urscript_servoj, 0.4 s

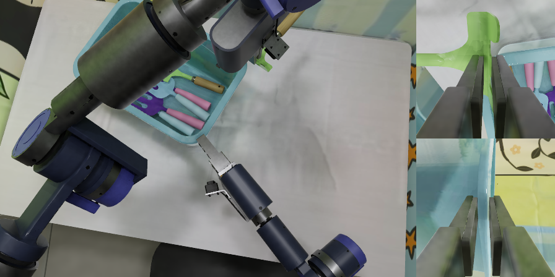R joints 98 -103 -112 -101 -2 27 -96, 427 95 178, 77 64 -9, 7 5 100, 8. L joints 3 103 -45 -42 -52 109 68, 582 8 243, 5 -8 -100, -78 62 -9, 5. Camera 304 56 780, 21 5 -98, 5 -100 -4
servoj([1.7139, -1.7987, -1.9601, -1.7572, -0.0273, 0.4728, -1.6675]) # right
rq_move(232) # right
servoj([0.0462, 1.7965, -0.7784, -0.7293, -0.9086, 1.9043, 1.1909]) # left
rq_move(240) # left

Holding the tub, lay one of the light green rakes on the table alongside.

rq_move(255) # right
servoj([0.1004, 1.9216, -0.7647, -0.6326, -0.8145, 1.7837, 0.7346]) # left
rq_move(255) # left
